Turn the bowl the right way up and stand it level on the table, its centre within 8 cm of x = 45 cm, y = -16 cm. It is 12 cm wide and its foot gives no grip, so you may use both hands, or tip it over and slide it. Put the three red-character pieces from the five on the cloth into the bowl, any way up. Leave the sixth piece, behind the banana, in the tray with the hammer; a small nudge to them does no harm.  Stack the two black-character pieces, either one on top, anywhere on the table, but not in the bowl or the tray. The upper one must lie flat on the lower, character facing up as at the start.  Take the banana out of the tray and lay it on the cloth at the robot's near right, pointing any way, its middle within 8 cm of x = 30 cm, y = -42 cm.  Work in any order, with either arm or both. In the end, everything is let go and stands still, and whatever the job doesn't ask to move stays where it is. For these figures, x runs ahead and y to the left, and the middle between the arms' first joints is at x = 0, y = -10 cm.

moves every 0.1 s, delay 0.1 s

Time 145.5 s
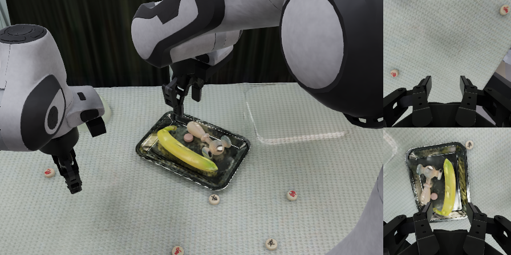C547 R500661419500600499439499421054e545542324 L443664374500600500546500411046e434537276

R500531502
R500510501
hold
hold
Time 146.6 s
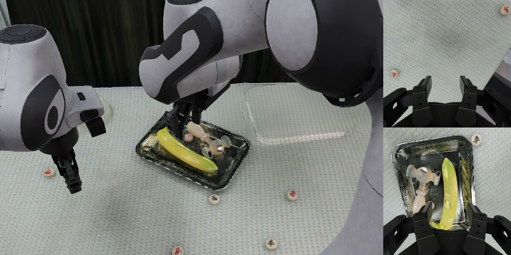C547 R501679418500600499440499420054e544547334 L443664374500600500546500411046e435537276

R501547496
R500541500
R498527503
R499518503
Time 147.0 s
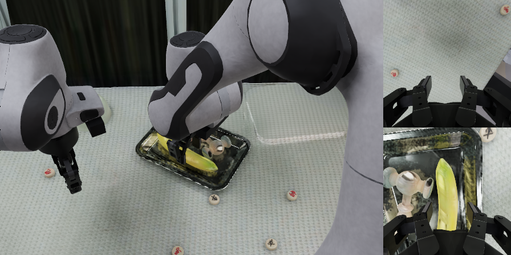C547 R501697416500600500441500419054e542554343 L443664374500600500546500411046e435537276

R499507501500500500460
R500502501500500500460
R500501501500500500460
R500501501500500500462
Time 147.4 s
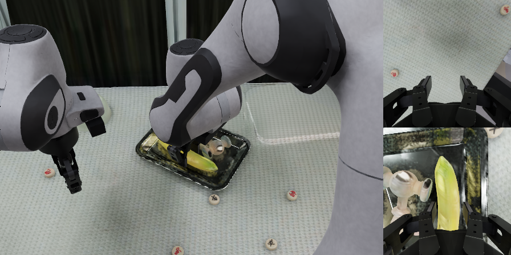C547 R501700416500600500441500419038e542556345 L443664374500600500546500411046e435537276

R500501501500500500471
R500501500500500500474
R500501500500500500475
R500486500500500500475
R501471500
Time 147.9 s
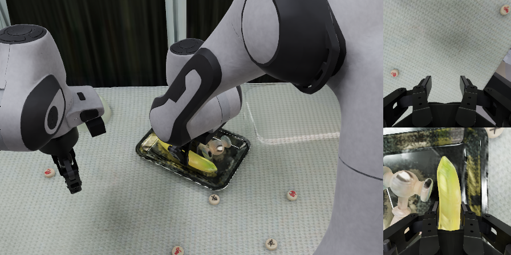C547 R501700416500600500441500419030e542555344 L443664374500600500546500411046e435537276

R514459491499495500490 L516500502500495500500
R527460482499490500490 L532500505500489500500
R546479472499484501490 L555500509500482500500
R555494468499480501490 L564500511500477500500
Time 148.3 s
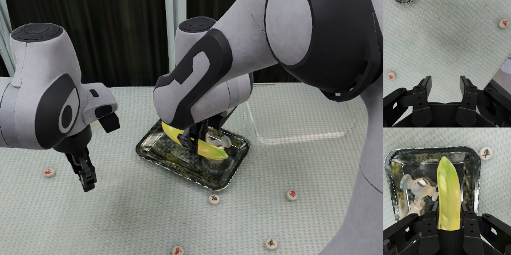C547 R509686413501600500450500413030e546547333 L451664376500600500556500417046e436536279

R558502465500479501490 L568500511500475500500
R557500467500479501490 L567500511500476500500
R555497467500479501490 L565500512500476501500
R557498467500479501490 L564500513500476501500
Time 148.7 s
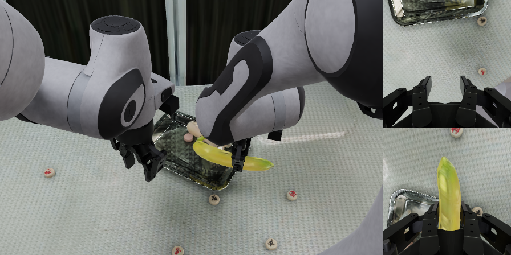C547 R533685399501600499480499402030e551541321 L479664380501600500582499442046e440537290

R558500468501479501490 L564500512500475501500
R558500467500479501490 L564500512500475501500
R557499468500479501490 L554508510500479501500
R557499468500479500490 L543517509500482501500
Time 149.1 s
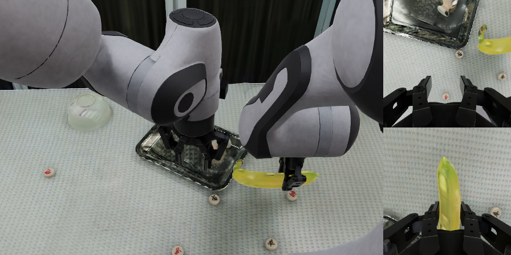C547 R557685386500600499511499401030e554537310 L506665385501600500597499475046e442540307

R555501468501480500490 L521539505500490501500
R553502469500480500490 L511552504
R540511478500485500490 L502548502
R529520486500491500490 L500532503
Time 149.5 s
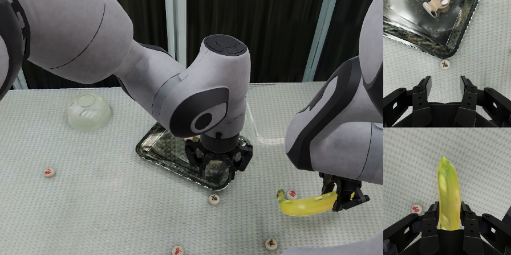C547 R579686374500600499539499408030e557537305 L516681386501600499599499487046e444546325

R511532495500496500490 L499509503
R504536498
R500527502
R500517502
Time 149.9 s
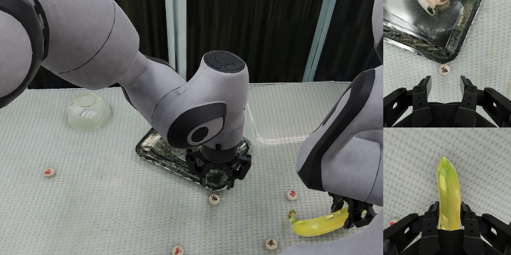C547 R584698371500600499544499410030e563540316 L516686387501600499599499487046e445550330

R501505502501500500524
R500502501500500500524
R500500500500500500524
R500501500500499500517
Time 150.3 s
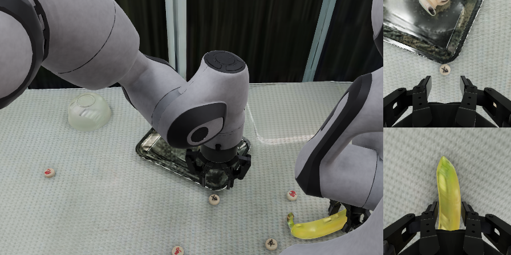C547 R584701371501600500544500410041e565541321 L516686387500600500599500487046e446549330

R500500500500500500509
hold
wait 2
R500486500
R500472500
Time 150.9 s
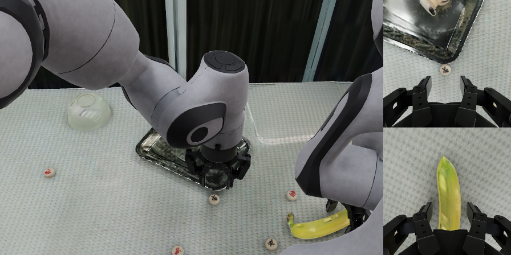C547 R584700372501600500544500410054e564541319 L515686387500600500599500487046e446550330

R505456508500502500500 L500511500
R509451515499503501500 L500522501
R518463531499507501500 L501533502
R524475542499510501500 L501536503
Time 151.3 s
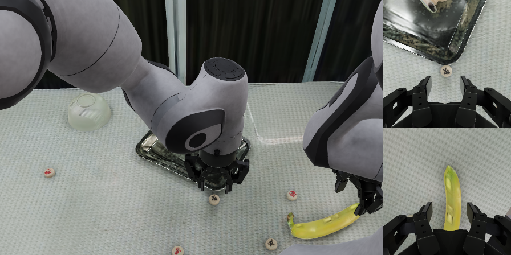C547 R587684377501600500540500408054e559537305 L515692387500600500599500487046e447552332

R521489536499508500500 L501525503
R514494524499506500500 L502516501
R505495508 L502506502500500500460
R502498501 L501503502500500500460
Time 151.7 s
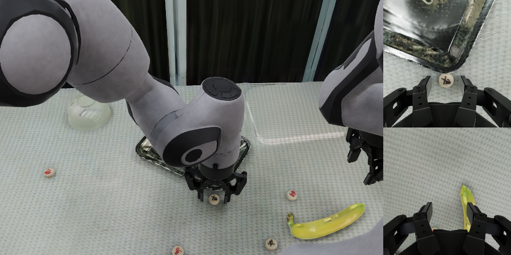C547 R594678389500600500530500405054e561538309 L515701387500600500599500487044e449557338

L501502501500500500463
L501501500500500500473
L501501500500500500483
L501501500500500500483
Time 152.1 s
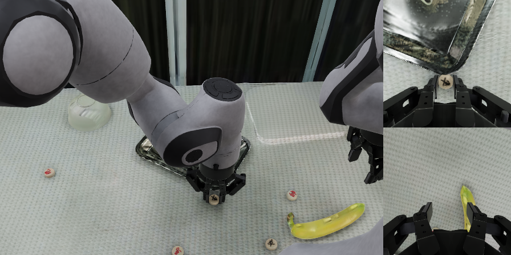C547 R594678389500600500529500404054e561538309 L515701387500600500599500487022e450557338

L500501501500500500483
L501485500
L502468499
L513460484
L523465470
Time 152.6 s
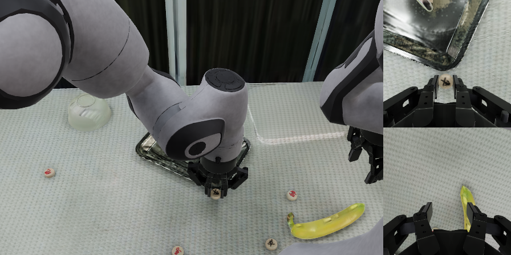C547 R595678389500600500530500404054e561538309 L516693387500600501599500487022e449554334

L539486453
L544497450
L545502449
L544502452
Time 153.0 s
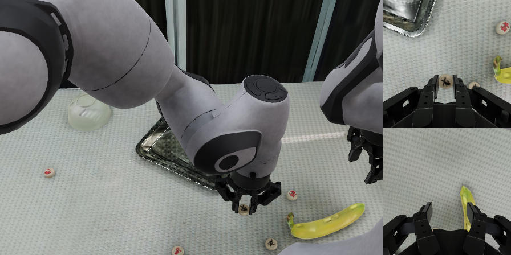C547 R595678389500600500530500404054e561538309 L532687368500600500599500487022e453549326

L533500467
L522501478
L508501494
L502501500
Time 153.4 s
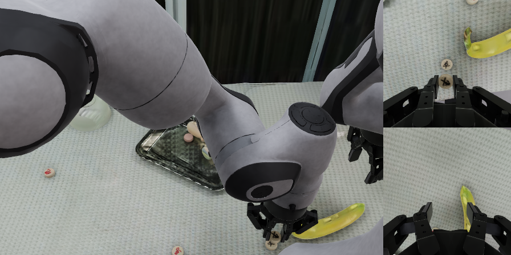C547 R595678389500600500530500404054e561538309 L544687355500600500599500487022e459550323

hold
hold
hold
hold
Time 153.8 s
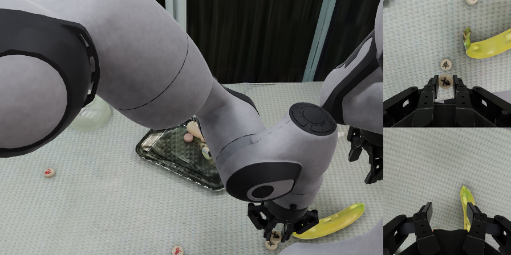C547 R595678389500600500530500404054e561538309 L544687355500600500599500487022e459551324

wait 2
L501511505
L502522510
L502529510
L502526506
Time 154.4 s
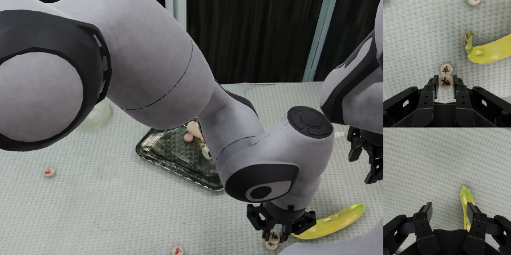C547 R595678389500600500530500404054e561538309 L544693358500600499599500487022e461554327

L502514502
L502507501
L501503501
L500503501
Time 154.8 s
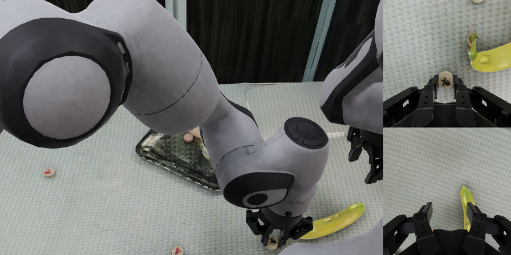C547 R595678389500600500530500404054e561538309 L545698359500600500599500487022e464557330

L500502500500500500514
L500502500500500500514
L500502500500500500514
L501501501500500500506
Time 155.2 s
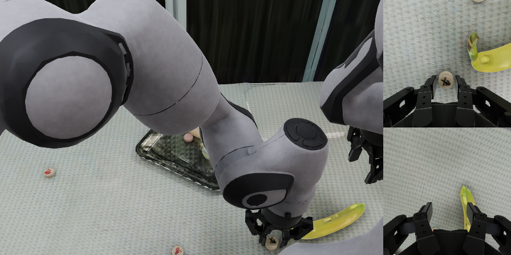C547 R595678389500600500530500404054e561538309 L545699359500600499599500487033e464558331

hold
hold
hold
hold
hold
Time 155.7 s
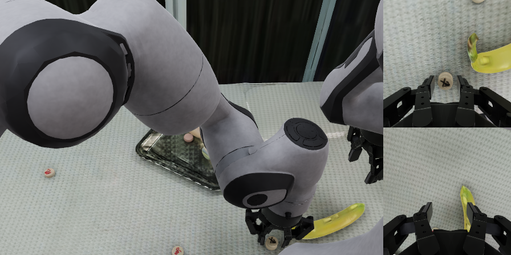C547 R595678389500600500530500404054e561538309 L545699359500600499599500487036e464558331

hold
L500484500
L499469500
L488453507502503500500
L477452513503505500500
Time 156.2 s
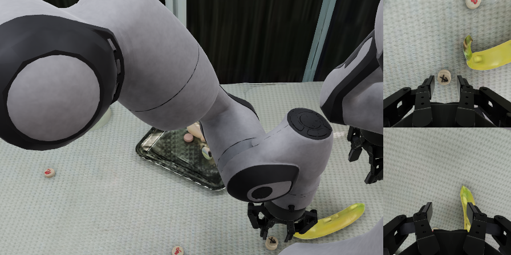C547 R595678389500600500530500404054e561538309 L545691360500600500599500486036e461554327

R487501507501500502460 L459472527506511499500
R475501513502500503460 L448490535509516499500
R455502523503501505460 L442503540510517498464
R447503528503502506460 L443503540510517498464
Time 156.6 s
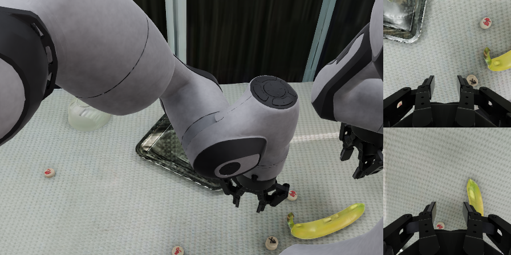C547 R587678393497600501530502404038e560538310 L528681372501599510595502468034e451545318

R441504531504502507466 L445500541511517499468
R443504531504503507475 L444501540511517499478
R444504530504503507484 L445502539510517498487
R443504531504502507493 L444502541510517498500
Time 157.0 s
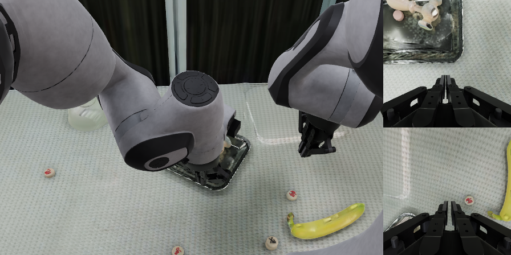C547 R563679404488599506526509404004e557539315 L505681389507597524584507446002e443543317

R443503532505502507500 L444501541510517499500
R443503530504503507500 L446502540510517499500
R444504530504503507500 L447503540510517498500
R443504531504502506499 L447503540510517498499
